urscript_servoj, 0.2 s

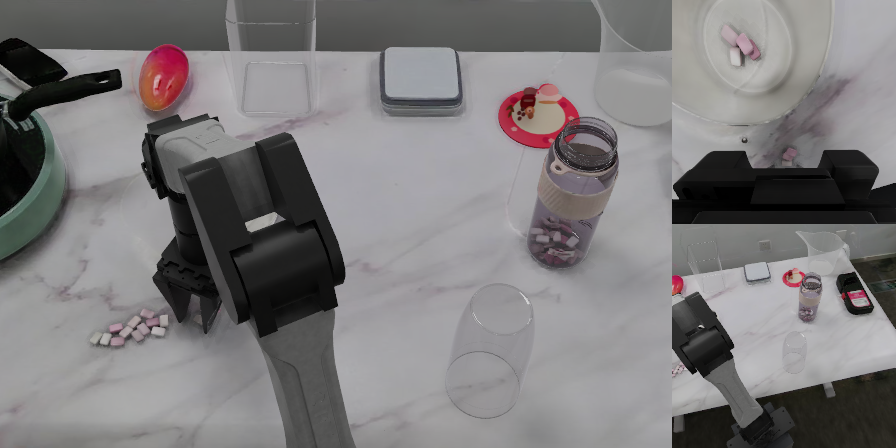R joints 8 114 78 -55 0 52, 322 78 15, -2 0 -100, -70 -71 1, 33. Camera -285 103 941, 59 -19 -79, -31 -95 0
servoj([0.1342, 1.9916, 1.3626, -0.9598, 0.0025, 0.9101])
rq_move(142)

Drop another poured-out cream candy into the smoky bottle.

servoj([0.1162, 1.9927, 1.3633, -0.9595, 0.0025, 0.9089])
rq_move(145)
